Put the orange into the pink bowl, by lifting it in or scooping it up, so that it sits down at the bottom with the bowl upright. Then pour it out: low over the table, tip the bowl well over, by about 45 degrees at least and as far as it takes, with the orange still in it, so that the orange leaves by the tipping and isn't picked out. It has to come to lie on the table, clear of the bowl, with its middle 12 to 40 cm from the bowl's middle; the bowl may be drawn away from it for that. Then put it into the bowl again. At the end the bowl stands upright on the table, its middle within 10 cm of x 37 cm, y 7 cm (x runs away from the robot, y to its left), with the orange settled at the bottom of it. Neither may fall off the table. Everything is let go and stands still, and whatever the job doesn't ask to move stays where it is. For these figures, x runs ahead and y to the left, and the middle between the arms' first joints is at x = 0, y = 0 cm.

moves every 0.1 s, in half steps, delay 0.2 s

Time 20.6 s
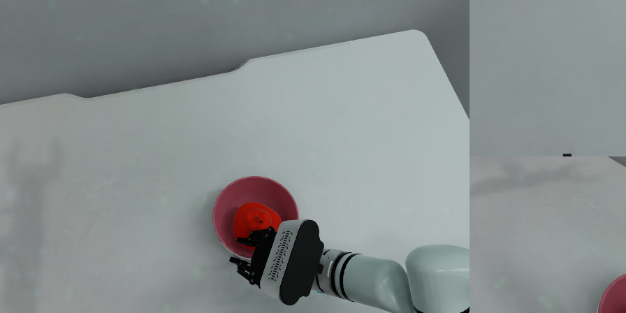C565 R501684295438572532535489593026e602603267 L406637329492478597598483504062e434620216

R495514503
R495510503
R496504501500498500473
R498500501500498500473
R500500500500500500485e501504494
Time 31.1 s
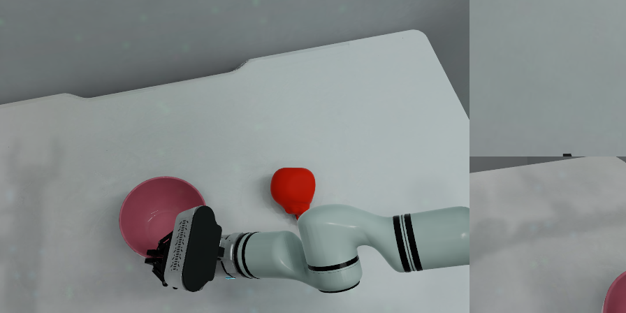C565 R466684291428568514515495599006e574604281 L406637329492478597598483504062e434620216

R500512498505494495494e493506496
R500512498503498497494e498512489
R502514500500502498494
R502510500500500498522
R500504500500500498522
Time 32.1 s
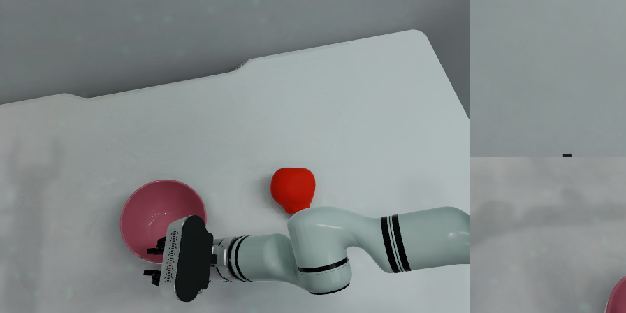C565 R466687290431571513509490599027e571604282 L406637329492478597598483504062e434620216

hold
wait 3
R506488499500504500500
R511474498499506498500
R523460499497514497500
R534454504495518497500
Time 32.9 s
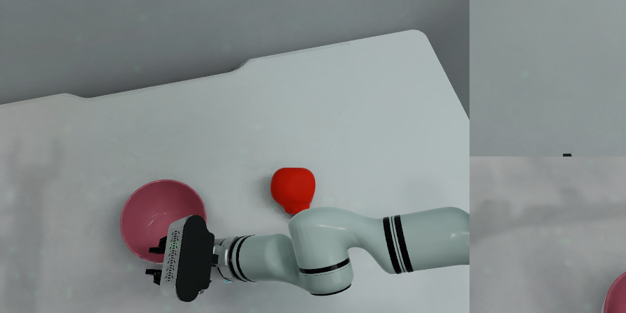C565 R467686290432572514510490599027e573604281 L406637329492478597598483504062e434620216

R552462508493524496534
R564472515493528494534e549510476
R549484511495520497523
R549490511495520497506
R562494516495526495500
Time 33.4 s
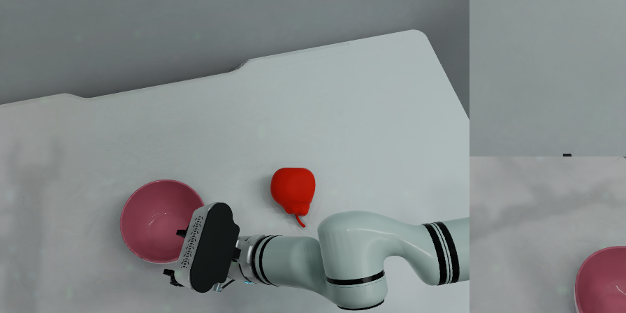C565 R478677292438575522528494596058e582605279 L406637329492478597598483504062e434620216

R562496516495524495500
R562494516493524496500
R568492518493528496500
R562496516493524494500
R560496516493524494500
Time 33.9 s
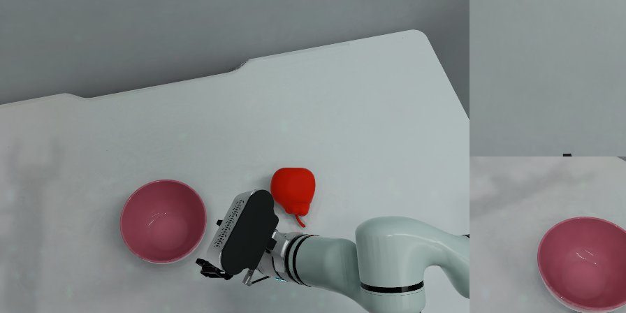C565 R493676296447579530547498588061e590605274 L406637329492478597598483504062e434620216

R566492517493528494500
R562494514495524495500
R562494516495524495500
R568494518493528494500
R562496516493524496500
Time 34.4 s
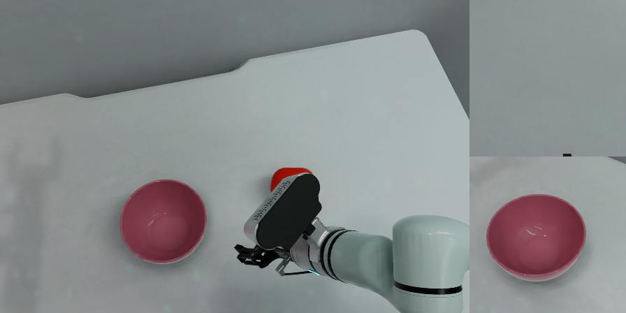C565 R509675300458584536565500576061e597605270 L406637329492478597598483504062e434620216

R562496514493524496500
R568494516493526494500
R560494514495524495500
R550496514495520497500
R543496510495518497500
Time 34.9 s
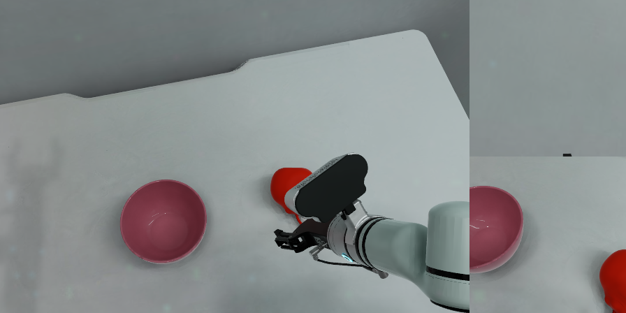C565 R526674304471588538581501559061e602602267 L406637329492478597598483504062e434620216

R539496511497516497500e509500490
R529496507497510497500
R524498503499510498500
R519498505499508498500
R516498504498506500500
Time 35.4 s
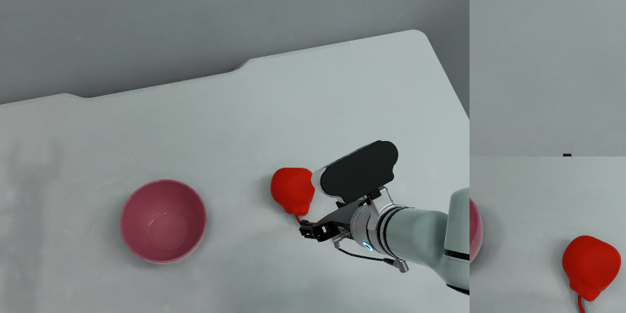C565 R535673306479590538588501548061e605601266 L406637329492478597598483504062e434620216

R515498506498506500500
R515498506498506500500
R516498504498506500500
R514498503
R506500501
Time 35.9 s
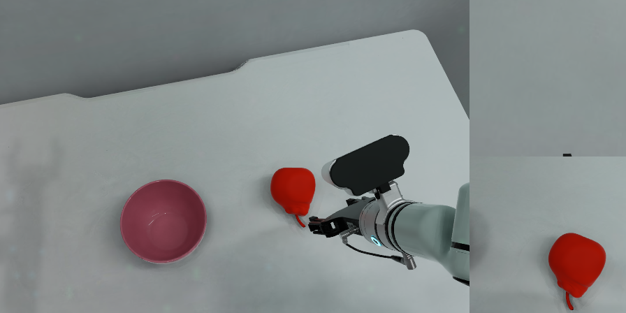C565 R539673307481591538590501543061e606600266 L406637329492478597598483504062e434620216

hold
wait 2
R490514506506508501500
R483530510510512502500
R472550506509516504500
R467560511513520505500
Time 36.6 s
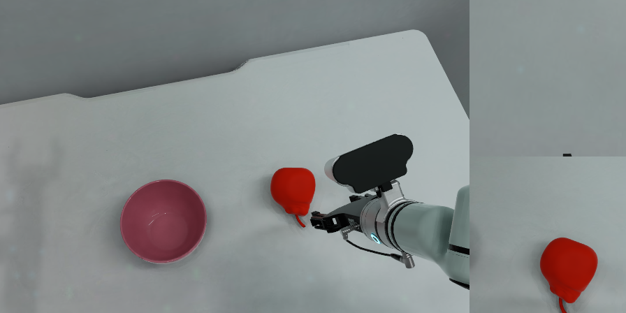C565 R539674309483589541592500539061e605603264 L406637329492478597598483504062e434620216

R470552507511516505500
R473552510507512504500
R475552519508510502500
R478548513508510502500
R484530507505506503500
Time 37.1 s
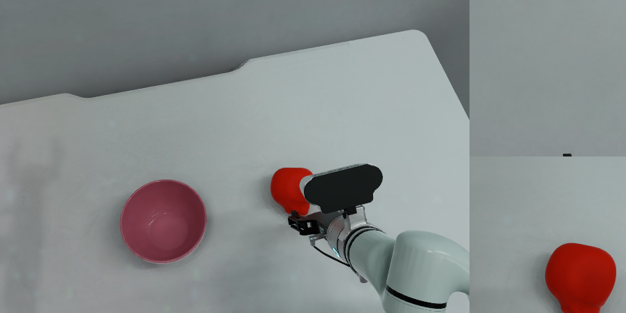C565 R533687313487584552597500525061e595614256 L406637329492478597598483504062e434620216

R490526508
R493524513502502500500
R493520513
R491516510
R493512511
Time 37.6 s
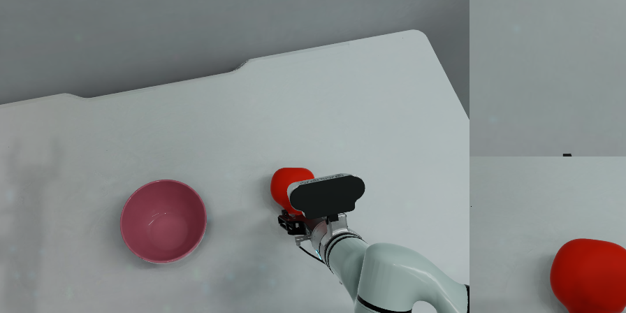C565 R530696315488582556598500521061e590617254 L406637329492478597598483504062e434620216

R496510509
R496510509
R496510509
R496510509
R495506505
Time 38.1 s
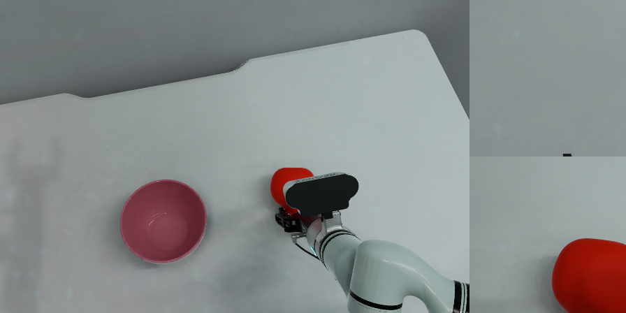C565 R530699318488582556598500521061e588618255 L406637329492478597598483504062e434620216

R496502501500502500494
R496500501500502502494
R498498501500500500489e503496507
R500498500500500500489
R500500500502500500489
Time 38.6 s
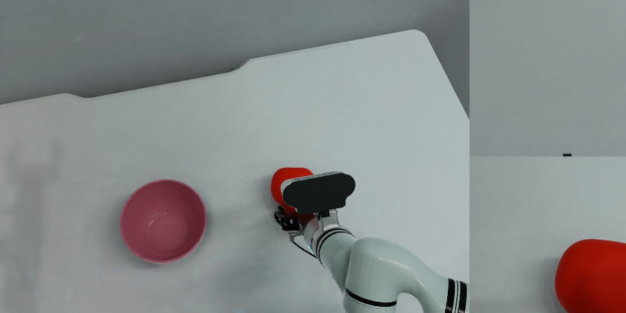C565 R529700318488582556598500520055e587618255 L406637329492478597598483504062e434620216

R500500500500500500489
R499500498500500500489
R498500500500500500494
R500500500500500500494
R500500500500500500494
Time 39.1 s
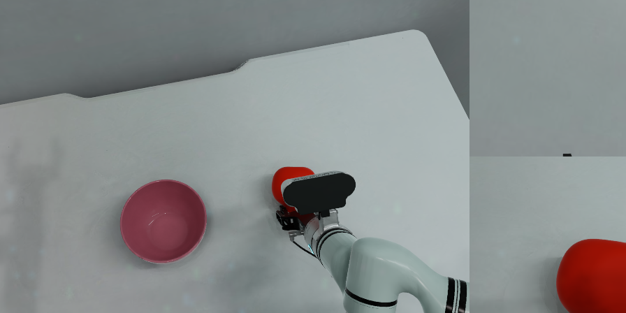C565 R529700319489582556598500520050e587618256 L406637329492478597598483504062e434620216

R500500500500500500504
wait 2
R500496500500500502490
R498490500497502503490
R494478499492506506490
R488466497490508508490
R472450496487512513490
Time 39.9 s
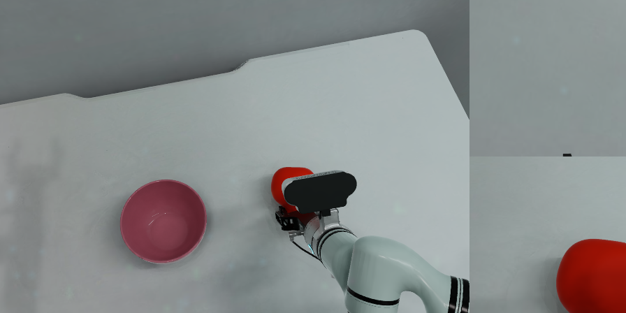C565 R529699318488583554598502519050e587617256 L406637329492478597598483504062e434620216

R463440491482516516490
R451426491479518520490
R445420487477520521490
R440420486474520523490
R442424486474518523490
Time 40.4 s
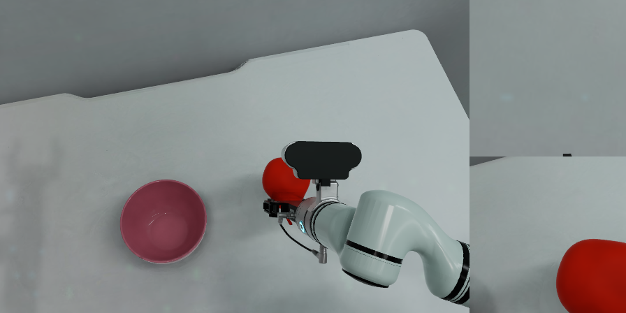C565 R521685315483589542599517504049e584616262 L406637329492478597598483504062e434620216

R442438486477518521490
R442450486477520521490e467482537
R440470486475520521490e474482533
R443480491475518521490
R443486489475520521490
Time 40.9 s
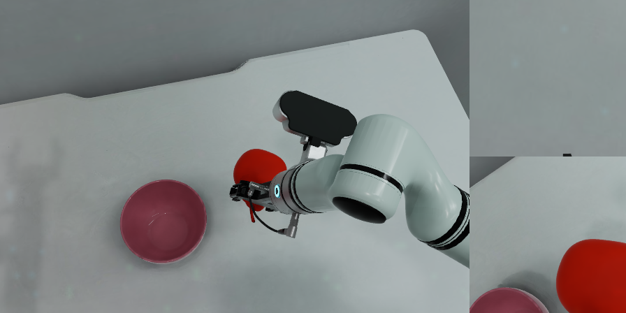C565 R506670311471593525592534480049e575613271 L406637329492478597598483504062e434620216

R441488488474520523490
R441490488474520523490e487492511
R443490489474522523490e493490513
R445490491477520521490
R446490494475520521490
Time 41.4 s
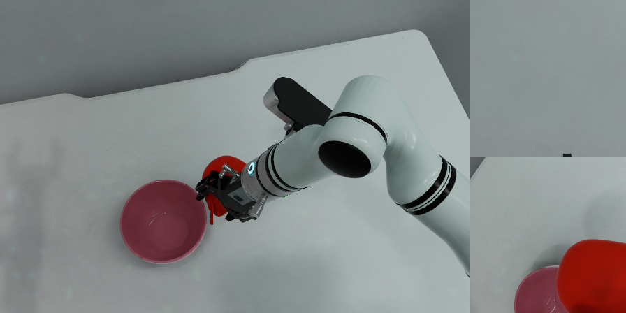C565 R491667307457590510578543455049e569612274 L406637329492478597598483504062e434620216

R443490491474520523490
R445490491474520523490e495496505
R447492490475520521490e500494508
R460494497480516516490
R470494497485512513490
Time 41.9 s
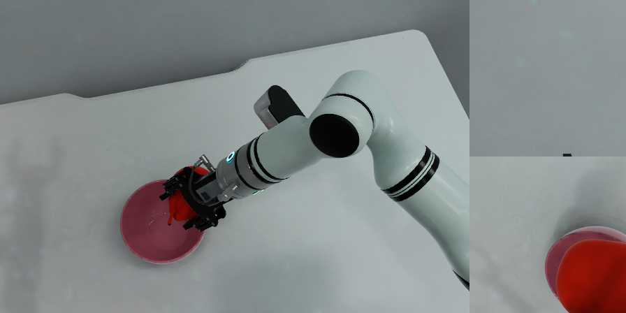C565 R477664305441581499559543432049e566612274 L406637329492478597598483504062e434620216

R472494498487510511490
R476496498488510509490e506494508
R480496497490510508490e512492511
R485498501494506507490
R487498501494504507490
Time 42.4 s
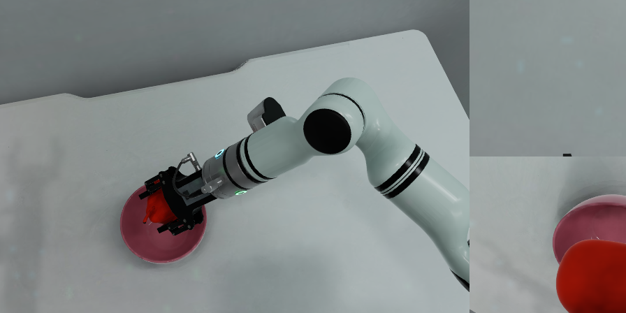C565 R470663304433574496548538421049e565611274 L406637329492478597598483504062e434620216

R488500499492506506490
R486498499492506506490e507494506
R486498499492506506490e510492511
R495498503
hold
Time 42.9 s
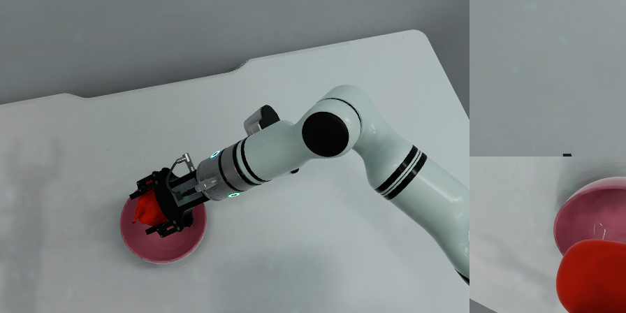C565 R466663303429570494542536417049e566611275 L406637329492478597598483504062e434620216

hold
hold
R500512502498502501490
R498524501
R500544500495506503490
R496554499492506506490
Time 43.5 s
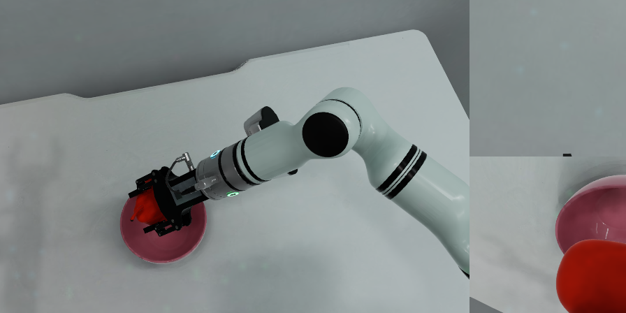C565 R466664304428569495540536416049e567611275 L406637329492478597598483504062e434620216

R499558498490506506490e499504494
R498548500491506504490e500498502
R501540502496504501490
R500528502
R497520497497502503490
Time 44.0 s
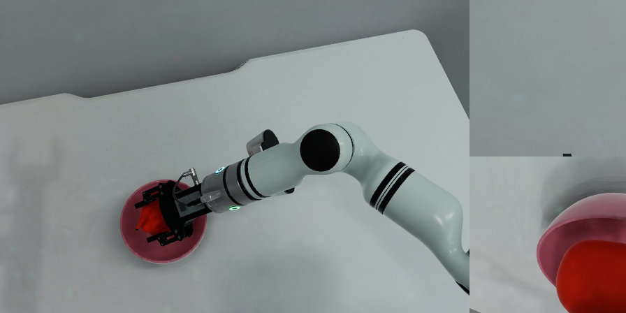C565 R465676304425566494536533413049e566612273 L406637329492478597598483504062e434620216

R498518500
R500516500496504501490e501494506
R498514500e502492511
R501516502
R501516502
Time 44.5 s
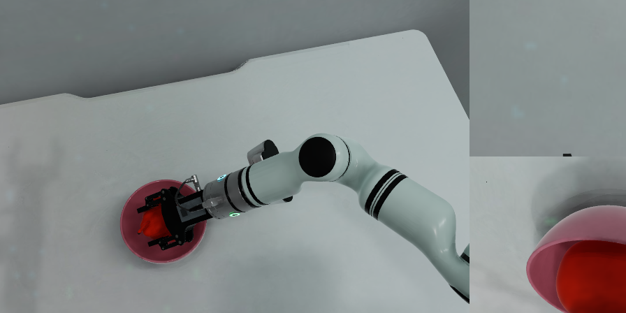C565 R465681303424564494534531411049e565613273 L406637329492478597598483504062e434620216

R498514500
R496506499500502502514
R498500500500502502513
R498500500500500502510e503496505
Re501494506
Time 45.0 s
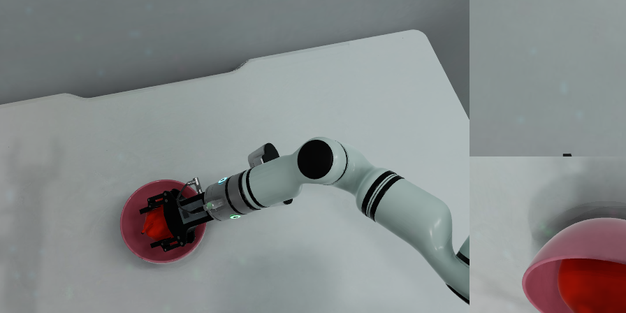C565 R465684304424565495533532411055e564612273 L406637329492478597598483504062e434620216

R503502503
hold
hold
hold
hold
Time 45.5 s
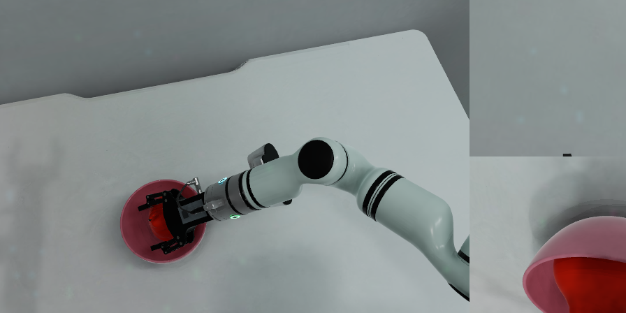C565 R465684304423564495533532411060e564612273 L406637329492478597598483504062e434620216

hold
hold
R504488501
R510474500
R520456501
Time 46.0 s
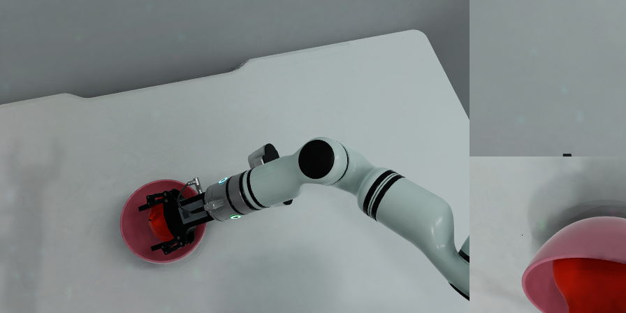C565 R465684304423564494533531411060e565612274 L406637329492478597598483504062e434620216

R528444502
R544440512
R558444517e562474516
R566458526e556474513
R566470526
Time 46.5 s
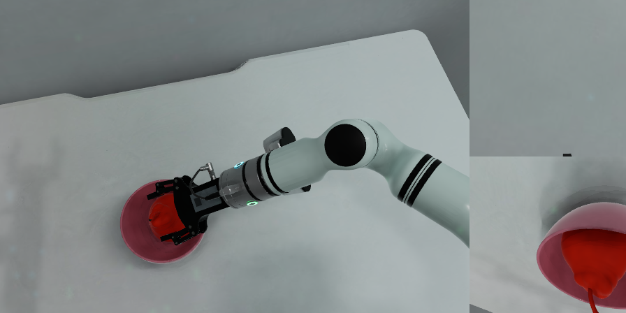C565 R472671305423564494533532411060e575609276 L406637329492478597598483504062e434620216

R564478527
R556480525
R546484521
R539488517
R532492514
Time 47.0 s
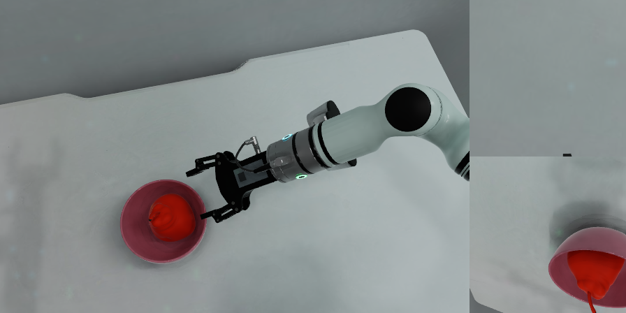C565 R487664311423564494533532411060e586604277 L406637329492478597598483504062e434620216

R526492512
R515496508
R513496507
R513496505
R515496508
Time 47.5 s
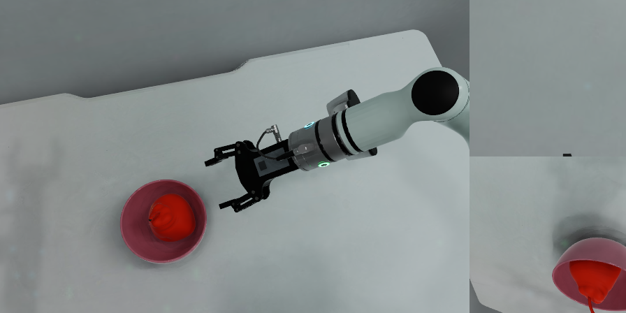C565 R493662314423564494533532411060e590602278 L406637329492478597598483504062e434620216

R513496505
R513496505
R515496508
R509498504
R503498503
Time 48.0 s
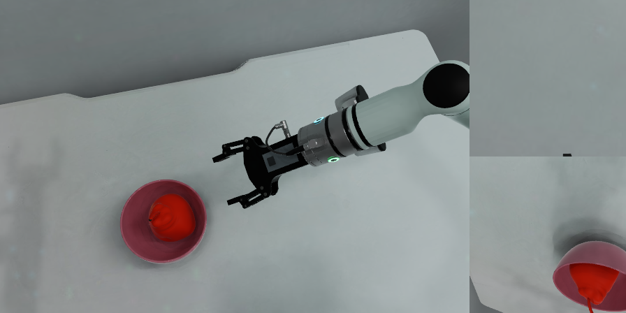C565 R497661315423564494533532411060e591601278 L406637329492478597598483504062e434620216

hold
hold
hold
hold
hold
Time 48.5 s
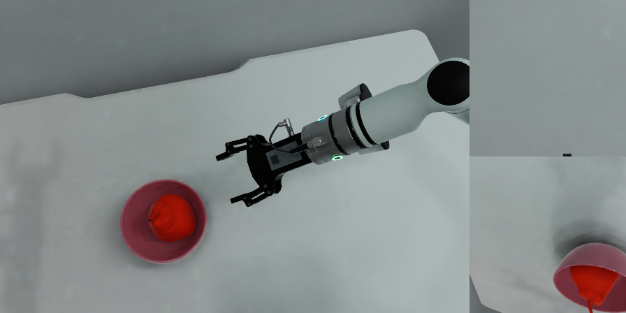C565 R497661316423564494533532411060e591601278 L406637329492478597598483504062e434620216

hold
hold
hold
hold
hold
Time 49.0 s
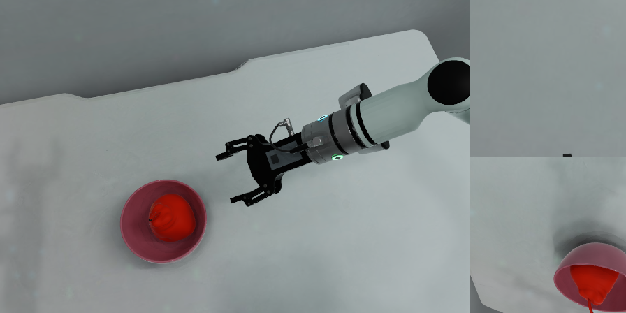C565 R497661316423564494533532411060e591601278 L406637329492478597598483504062e434620216

hold
hold
hold
hold
hold
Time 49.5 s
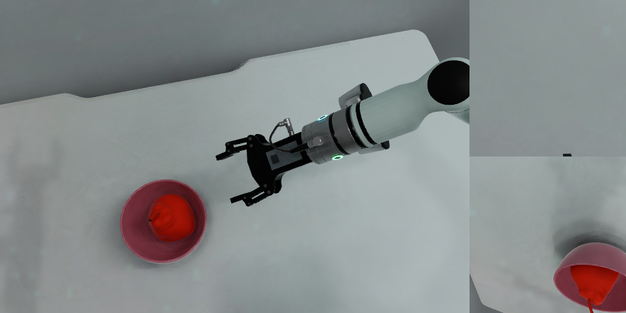C565 R497661316423564494533532411060e591601278 L406637329492478597598483504062e434620216

done
